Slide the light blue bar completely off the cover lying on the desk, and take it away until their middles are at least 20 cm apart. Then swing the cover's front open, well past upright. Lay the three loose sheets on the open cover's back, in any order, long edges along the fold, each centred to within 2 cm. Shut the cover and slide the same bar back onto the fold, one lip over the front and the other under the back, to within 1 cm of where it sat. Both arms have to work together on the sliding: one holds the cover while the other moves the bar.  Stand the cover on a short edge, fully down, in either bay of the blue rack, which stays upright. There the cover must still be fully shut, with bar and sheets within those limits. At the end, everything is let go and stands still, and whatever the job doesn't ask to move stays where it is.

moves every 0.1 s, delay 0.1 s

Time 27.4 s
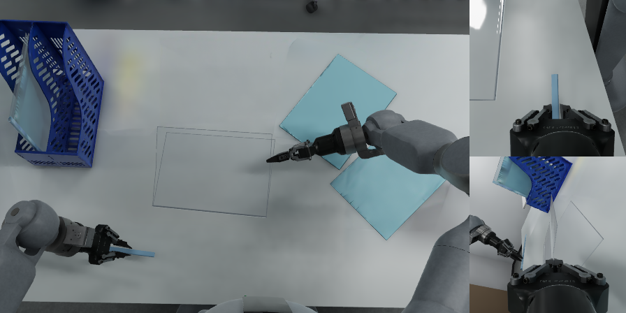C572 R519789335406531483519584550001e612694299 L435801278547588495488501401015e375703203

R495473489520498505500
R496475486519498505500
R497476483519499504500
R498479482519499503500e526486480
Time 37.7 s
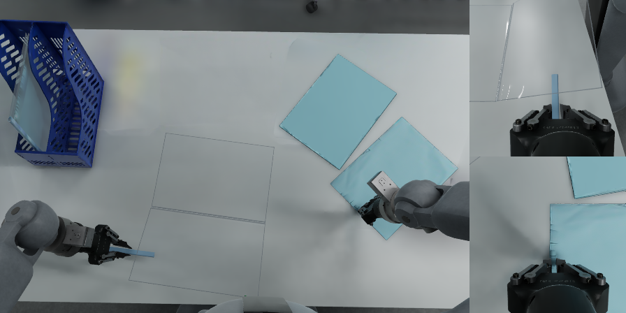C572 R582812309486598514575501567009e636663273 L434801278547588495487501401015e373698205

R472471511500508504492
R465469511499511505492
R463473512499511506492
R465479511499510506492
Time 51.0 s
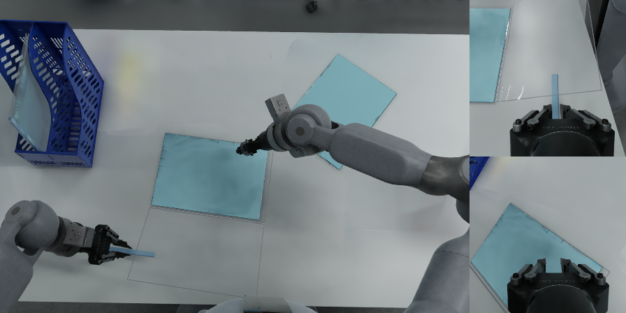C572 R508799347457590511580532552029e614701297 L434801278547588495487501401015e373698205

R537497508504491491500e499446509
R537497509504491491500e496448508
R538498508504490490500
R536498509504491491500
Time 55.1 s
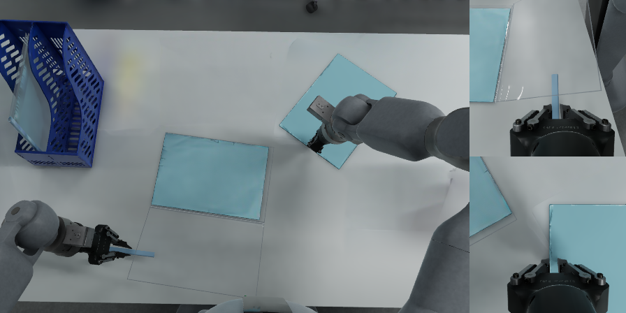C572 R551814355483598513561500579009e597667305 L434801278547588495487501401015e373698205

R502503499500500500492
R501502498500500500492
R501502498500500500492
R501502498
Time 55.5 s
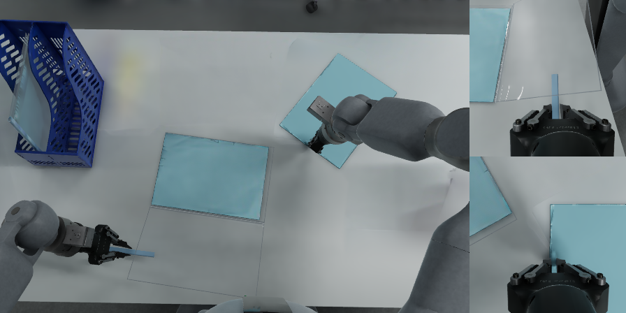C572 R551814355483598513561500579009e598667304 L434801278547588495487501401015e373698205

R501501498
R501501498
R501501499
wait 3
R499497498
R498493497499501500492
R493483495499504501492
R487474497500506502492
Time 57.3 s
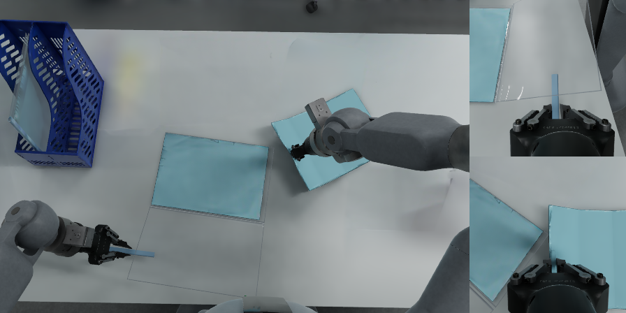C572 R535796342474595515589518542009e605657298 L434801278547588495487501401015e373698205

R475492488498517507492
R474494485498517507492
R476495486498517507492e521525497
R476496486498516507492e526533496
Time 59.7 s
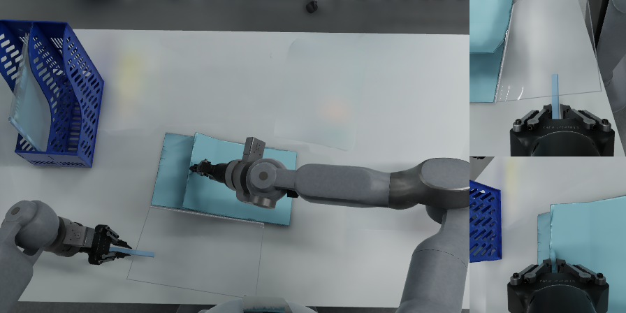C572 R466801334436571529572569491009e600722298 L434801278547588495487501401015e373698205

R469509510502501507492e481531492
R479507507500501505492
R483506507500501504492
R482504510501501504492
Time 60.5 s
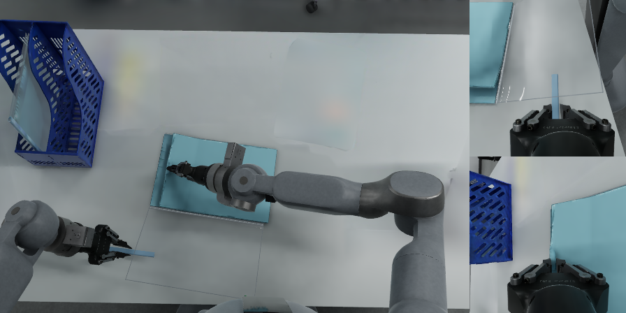C572 R453808336430565530565575491009e591733295 L434801278547588495487501401015e373698205

R492503507501501502492
R493501507
R495502506
R495499506
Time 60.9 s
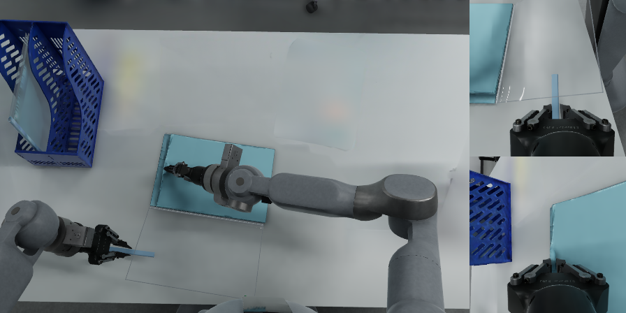C572 R451810336429563531564576491009e589736294 L434801278547588495487501401015e373698205

R496500505
R495501505e496507496
R495502505e496508495
R497499506
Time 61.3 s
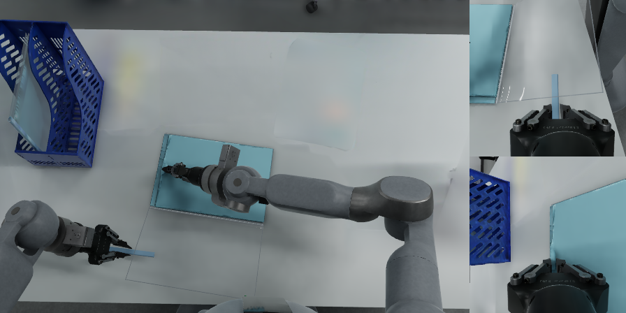C572 R450812336429564530564576492009e588737293 L434801278547588495487501401015e373698205

R499496507
R499496506
R499496506
R499496506
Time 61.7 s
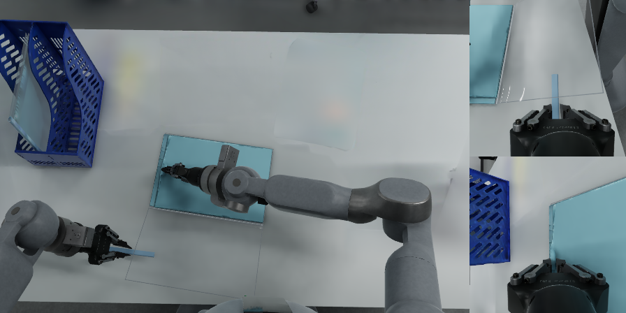C572 R449812336429563531564576491009e587738293 L434801278547588495487501401015e373698205

R499497505
R499498503
R500498502
R500498501
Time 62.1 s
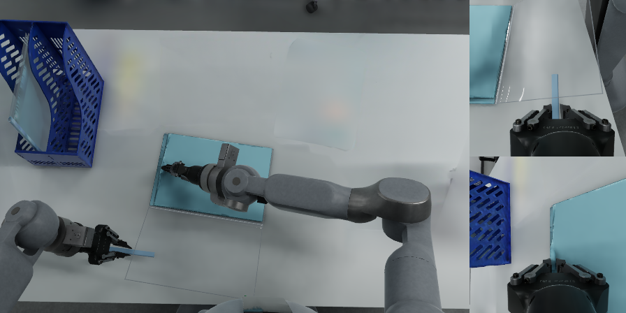C572 R449812337429563531564576491009e587738293 L434801278547588495487501401015e373698205

hold
hold
hold
R499499500500500501506
hold
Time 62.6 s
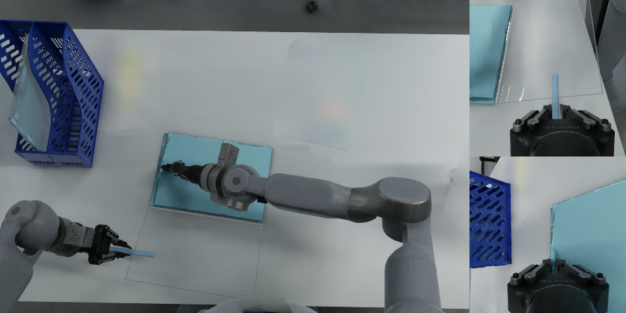C572 R449811338429563531564577491009e587738293 L434801278547588495487501401015e373698205

R499498500500500500514
R499498500500500500505
R498491500500500501507
R498485500
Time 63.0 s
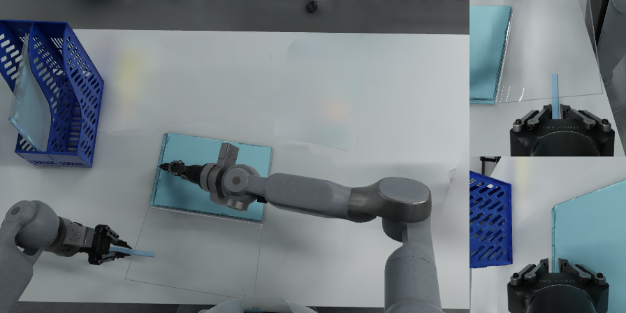C572 R449810337429563531564577491016e588737293 L434801278547588495487501401015e373698205

R507480498
R517478496500500502500e524499493
R527486493499500504500e533504485
R532495490499500505500
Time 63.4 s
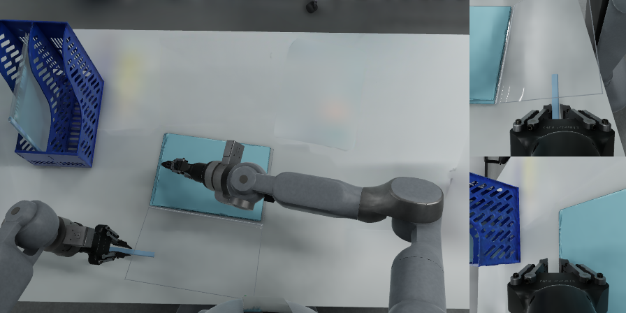C572 R456802336426560531561579491019e597736290 L434801278547588495487501401015e373698205

R535502487499500504500
R521501491
R521502490499500502500
R528500488499499504500
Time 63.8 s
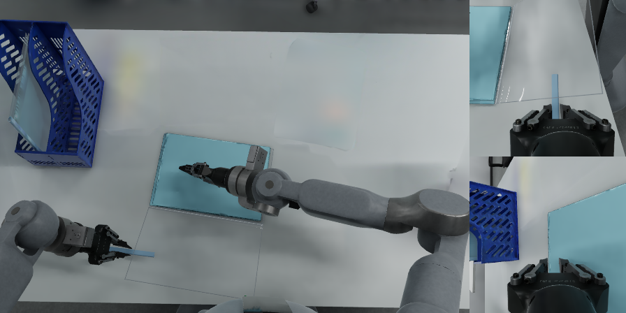C572 R465801333424557531557582491019e607736284 L434801278547588495487501401015e373698205

R537504487499500503500e535502472
R524504491e521504479
R521501490499500503500
R528498490500499505500
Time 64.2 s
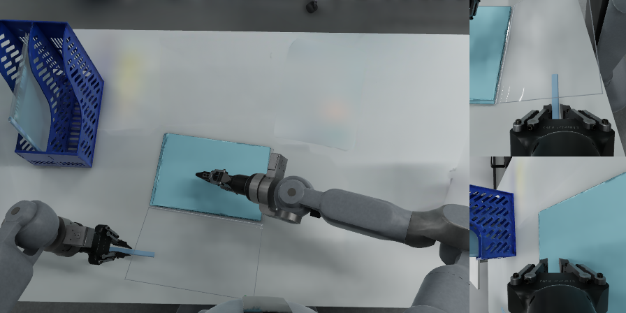C572 R476801329421554530554584491019e617736276 L434801278547588495487501401015e373698205

R537503489499500504500
R523503492
R522503490499500502500e517498480
R528500488499499504500e522496474
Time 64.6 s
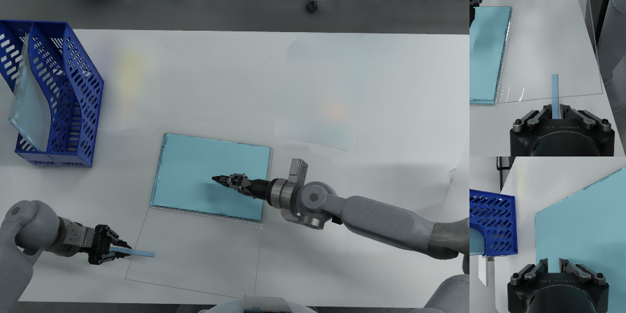C572 R489802325418550529549587490019e627732268 L434801278547588495487501401015e373698205

R537503489499500504500
R524502494
R523502492499500502500
R528500488499499504500
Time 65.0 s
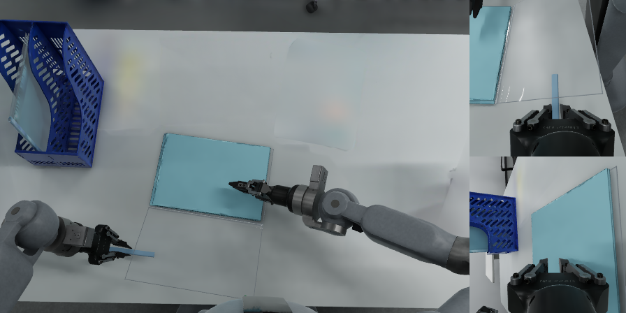C572 R498801322416546529545589490019e634730261 L434801278547588495487501401015e373698205

R537504488499500503500
R524505491
R524504491499500502500e511495481
R529501489499500504500e513493477
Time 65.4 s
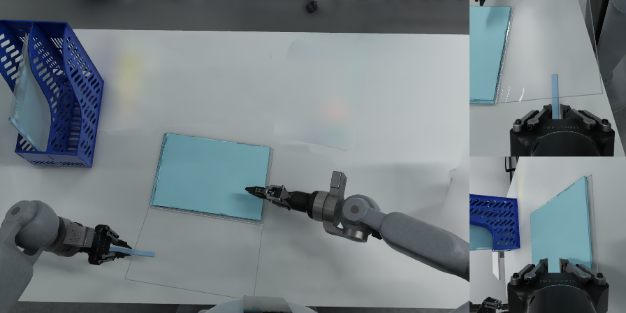C572 R508801318414542528541591490019e640725254 L434801278547588495487501401015e373698205

R535505491499501502500
R525505494499500501500
R518508496
R516511496499500501500
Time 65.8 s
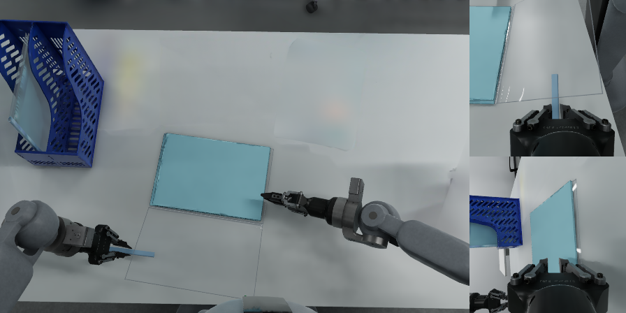C572 R519802316413539528538592489019e643722248 L434801278547588495487501401015e373698205

R516512495
R514511495499500501500
R511509496
R508508496
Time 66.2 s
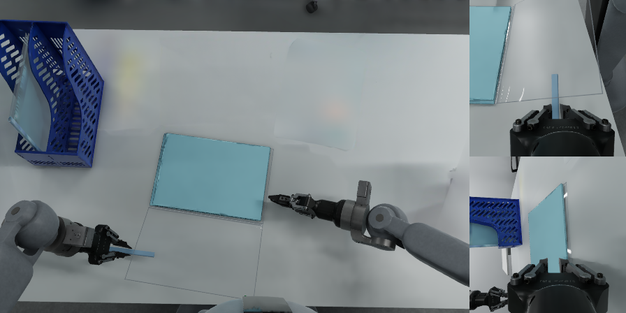C572 R523805315412538528536592489019e644722247 L434801278547588495487501401015e373698205

R505507497
R504508497
R504509497
R502509497
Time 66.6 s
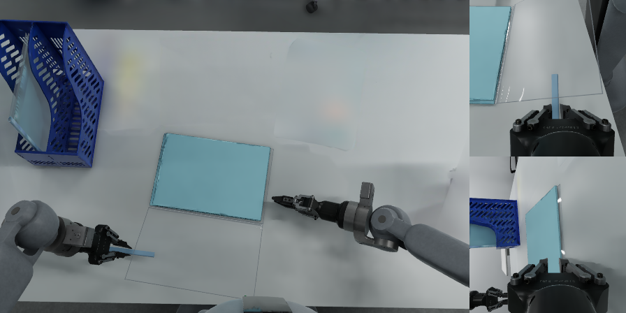C572 R525807315412538528537592489019e644722246 L434801278547588495487501401015e373698205

R502508497
R501506497
R500504497
R500503497
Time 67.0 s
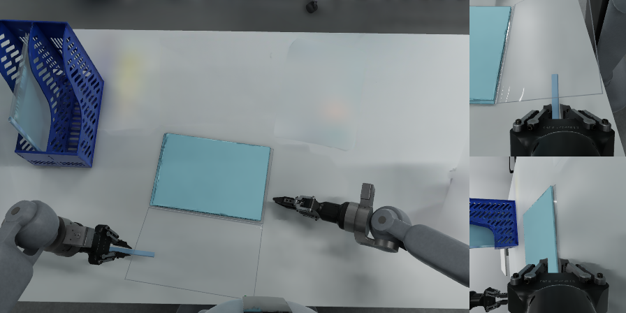C572 R525808315412538528537592488019e643723246 L434801278547588495487501401015e373698205

R500503497
R500503497
R500501498
hold
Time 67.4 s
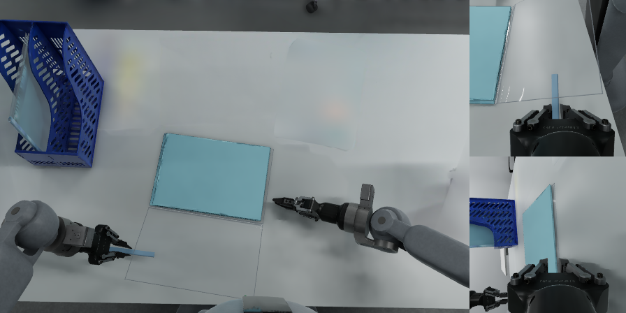C572 R525809314412539528537592488019e643723246 L434801278547588495487501401015e373698205

hold
hold
L499496498500500497490
L497491496500501496490
L493483495499501494490
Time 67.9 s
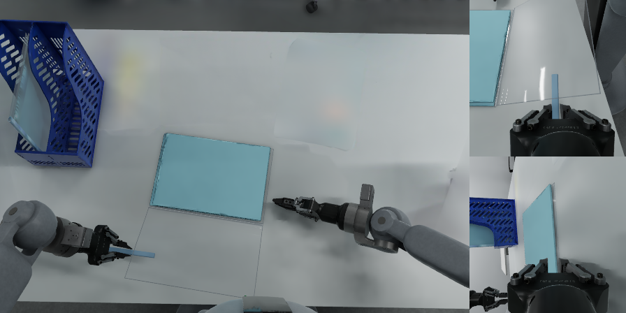C572 R525809314412539528537592488019e643723246 L434799277550586494486501401015e374699203

L494475494499501492490
L494472501500500493490
L497469506500499494490e499490499
L499469515500498496490e495485508
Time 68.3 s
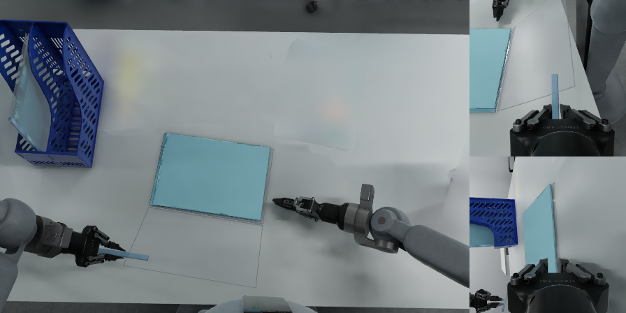C572 R525809314412539528537592488019e643723246 L433786278560580493486501401015e375699201

L500472518500498498490
L502475523
L502477527500498500490
L503480532500497500490e492487527
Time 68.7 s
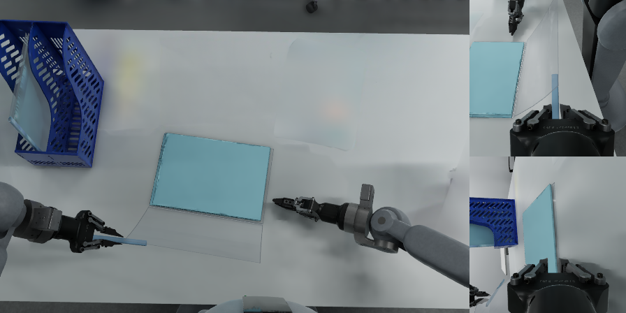C572 R525809314412539528537592488019e643723246 L435775288562579494489501401015e372695207

L503484533e492486529
L501493519
L501495521500498501490
L503494529500497500490
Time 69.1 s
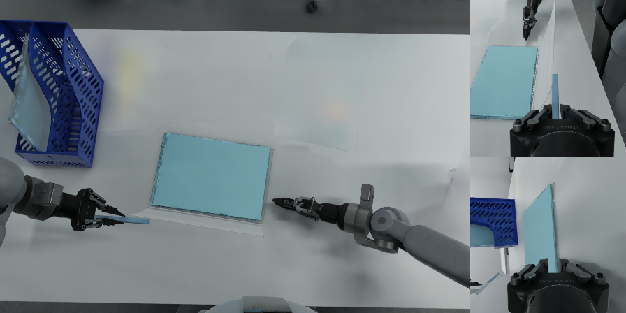C572 R525809314412539528537592488019e643723246 L436771298561579495491501400015e370691218

L504495536501497500490
L502500535500497501490
L503506534500497500490
L503511533500497500490
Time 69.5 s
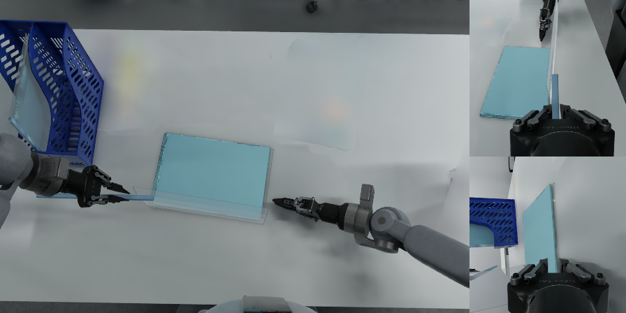C572 R525809314412539528537592488019e643723246 L439771311562579498495502400015e370688230

L501518528499497501490
L501521526
L493528513499499503490
L485533502499499506490
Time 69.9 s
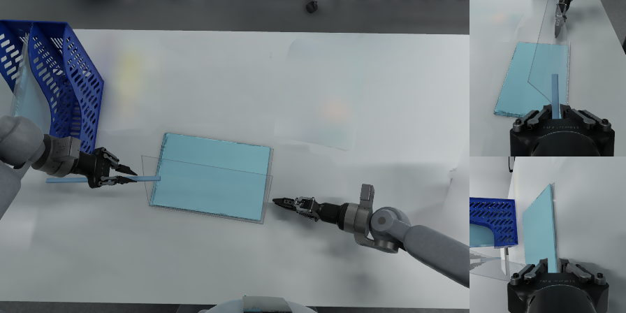C572 R525809314412539528537592488019e643723246 L438781321559581499497501400015e370685241

L482532490498501507490
L482528484498502508490
L481527483499502508490
L489517487499501504490
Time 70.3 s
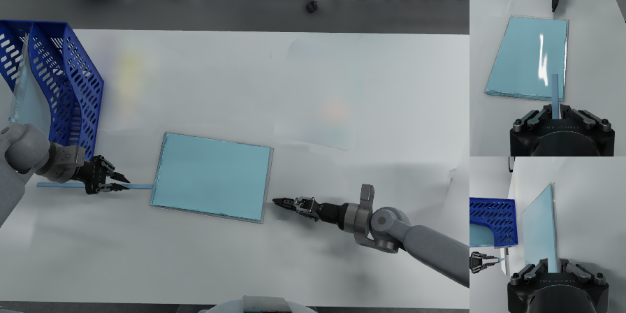C572 R525809314412539528537592488019e643723246 L431792316550587497495499400015e371685243

L490518488499501504490
L487522489499502506490
L487523486498502505490
L491515492499501503490
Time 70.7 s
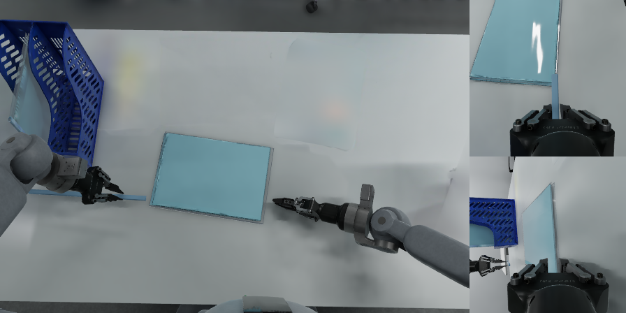C572 R525809314412539528537592488019e643723246 L426800312544590495493498400015e371686243

L494514497
L496515501500501501490
L496515501
L497512501500500501490
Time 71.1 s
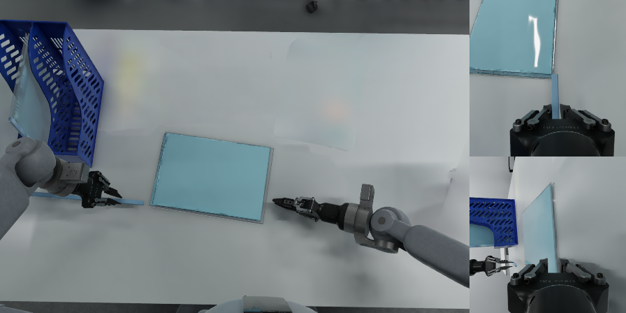C572 R525809314412539528537592488019e643723246 L425805312543590494491498400015e371686245

L497509500
L498507500
L499506501
L499506501
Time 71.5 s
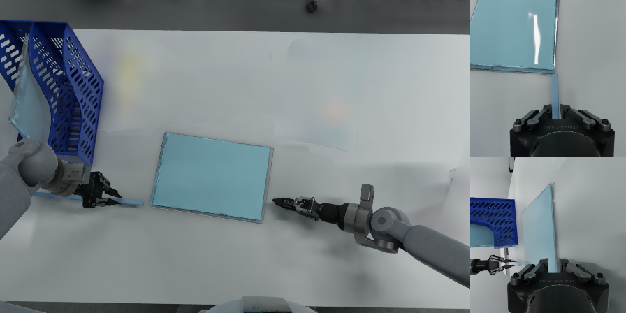C572 R525809314412539528537592488019e643723246 L424808312542591495492498400015e372686248

L499506501
L499506501
L499505501e502495508
L499503500e502495506
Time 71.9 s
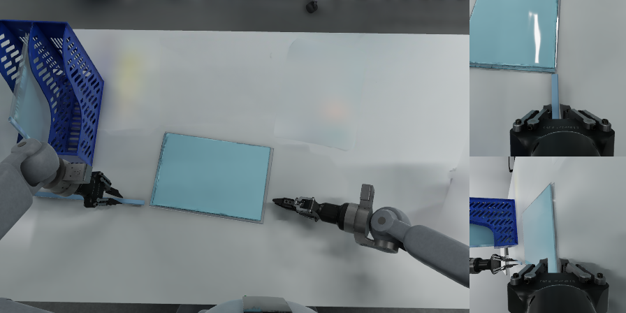C572 R525809314412539528537592488019e643723246 L424810313542590494492498400015e372685250

hold
hold
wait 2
R492504499500501500500 L505503503501500501490
R485507499500502500500 L508505504502501501490
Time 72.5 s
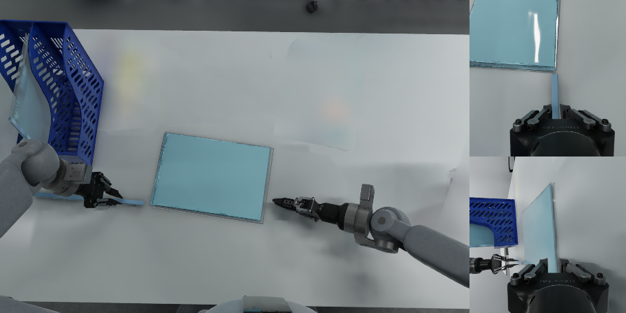C572 R525809314412539529537592488019e643724247 L424811314542591496492499400015e373685251

R484505498 L508505501
R488502499 L505504499
R491501501 L505502498
R491502501 L503501498
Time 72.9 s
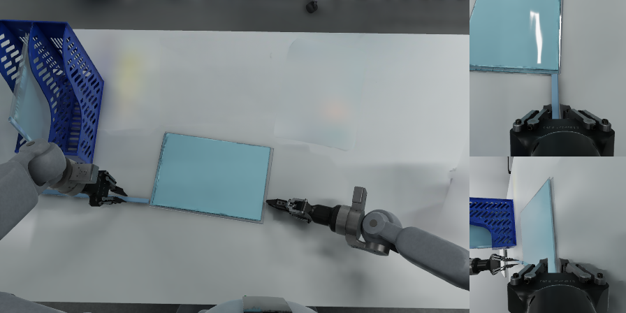C572 R520811314412539529537592488019e641726248 L427812314541591496491500400015e373685253

R493502501 L501501498
R494502501
R495502501
R495501501
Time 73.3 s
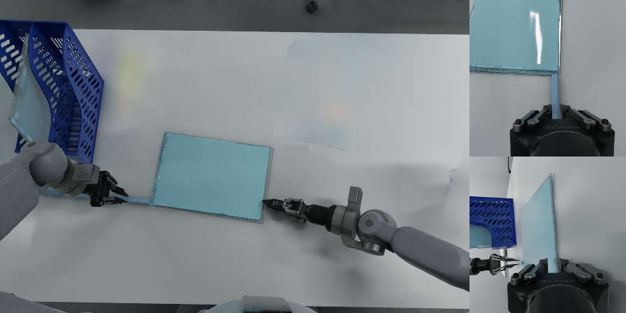C572 R518812314412539529537592488019e640727249 L427812314541591496491500400015e373685253

R495501502
R496502501500501500494
R498502501500501500494
R499503500500500500491
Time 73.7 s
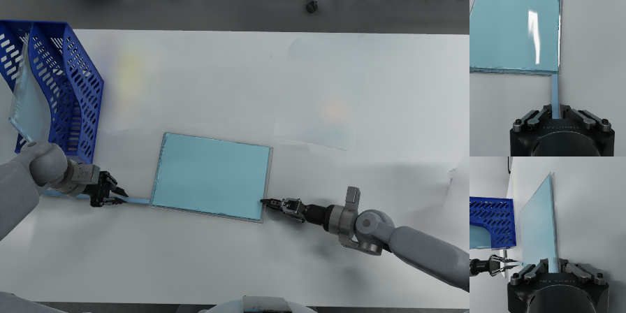C572 R517812314413539530537592487014e640728249 L427812314541591496491499400015e373685253

R499503501500500500494
R499503500500500500488
R499503499500500500492
R499502500500500500495
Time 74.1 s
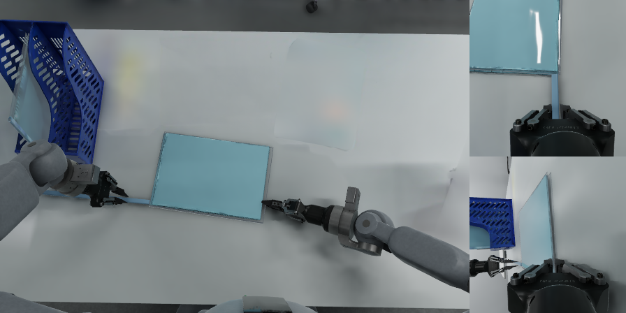C572 R518813314413539530537592488006e640729249 L427812314541591496491499400015e373685253

R499502500500500500495
R499501500500500500495
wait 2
L495498487
L490497475498500500490
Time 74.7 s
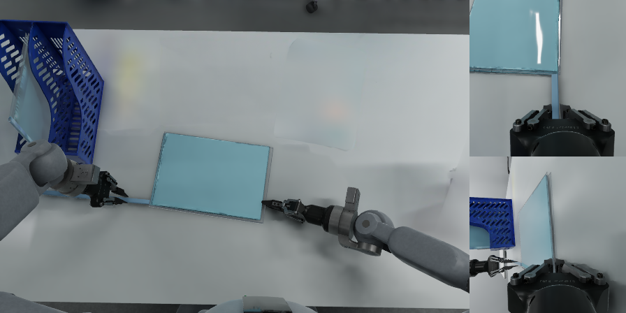C572 R517813314413539530537592488005e639729249 L426812313541591496491500400015e373685252

L493498480
L502499495
L508499501
L510499501
